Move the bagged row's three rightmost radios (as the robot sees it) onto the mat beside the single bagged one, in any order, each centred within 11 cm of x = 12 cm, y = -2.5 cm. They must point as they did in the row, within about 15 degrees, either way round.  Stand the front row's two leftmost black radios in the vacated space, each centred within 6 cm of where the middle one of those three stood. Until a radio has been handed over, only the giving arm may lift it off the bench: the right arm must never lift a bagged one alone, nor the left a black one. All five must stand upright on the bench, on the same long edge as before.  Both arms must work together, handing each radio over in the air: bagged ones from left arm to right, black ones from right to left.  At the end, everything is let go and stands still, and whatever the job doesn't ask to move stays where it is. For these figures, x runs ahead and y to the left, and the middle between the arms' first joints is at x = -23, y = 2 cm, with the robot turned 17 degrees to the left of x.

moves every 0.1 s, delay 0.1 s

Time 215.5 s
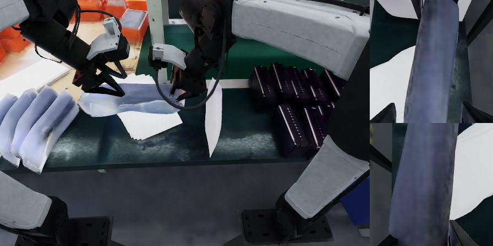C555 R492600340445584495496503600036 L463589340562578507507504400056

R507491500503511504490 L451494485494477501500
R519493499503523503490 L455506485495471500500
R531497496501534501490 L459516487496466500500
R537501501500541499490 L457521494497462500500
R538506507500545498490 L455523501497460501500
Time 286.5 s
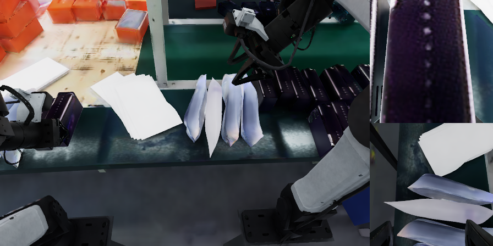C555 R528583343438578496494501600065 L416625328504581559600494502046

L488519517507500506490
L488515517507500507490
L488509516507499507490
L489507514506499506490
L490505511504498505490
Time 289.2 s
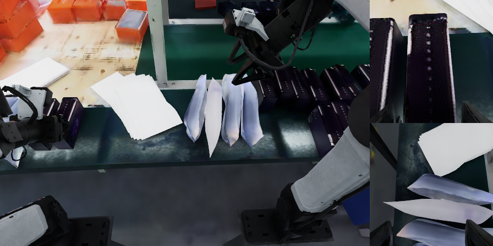C555 R527583343438578496494500600065 L413619335496570571600505501057

L508462471487500493500
L509482472487500493500
L510499476488501494500
L511513480489501494500
L509513484491501495500
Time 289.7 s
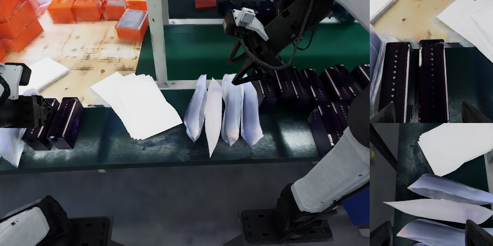C555 R527583343438578496494500600065 L412603332496572569600504501057

L506509488493501496500
L506508489494501496500
L505506491495501497500
L503503494497500498500
L501501497
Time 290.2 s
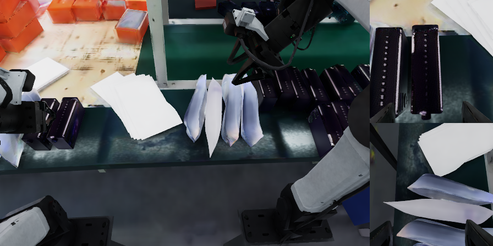C555 R527583343438578496494500600065 L414606328499577564600501501057

hold
L499498501
L499498501
L499498502
L499498501
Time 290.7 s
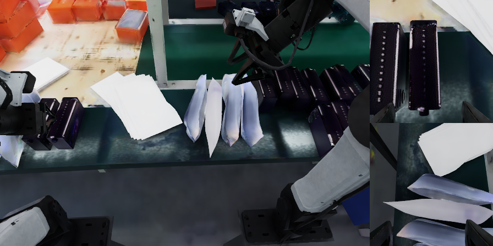C555 R527583343438578496494500600065 L415606328500577563600500501057

L499498501
hold
hold
hold
hold
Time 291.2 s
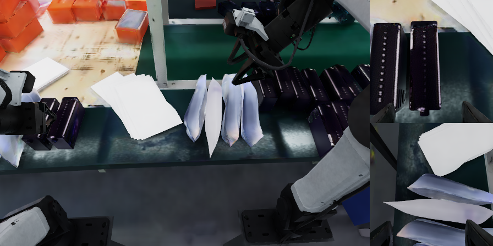C555 R527583343438578496494500600065 L414606328500577563600500501057

hold
hold
hold
hold
hold
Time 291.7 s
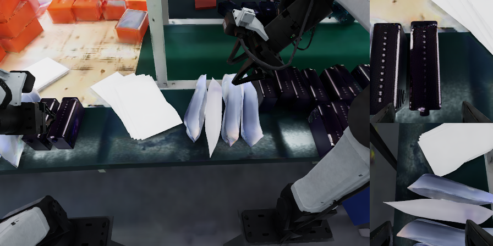C555 R527583343438578496494500600065 L414606328500577563600500501057

done
